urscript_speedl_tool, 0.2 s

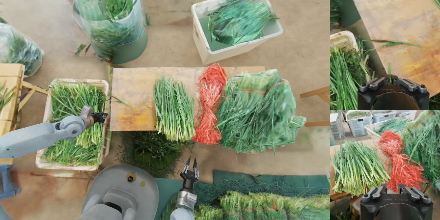R 150 836 -133, 28 61 74, 93 0 -36, 26. L -372 952 122, 15 94 31, 90 0 -44, 6. Camera 1495, 0 99 16, 100 0 0

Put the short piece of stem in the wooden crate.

speedl(in_tool([0.000, 0.000, 0.000, 0.00, 0.00, 0.00]), a=5) # right
rq_move(190) # right
speedl(in_tool([0.015, -0.143, 0.021, 0.06, -0.02, -0.23]), a=5) # left
rq_move(255) # left
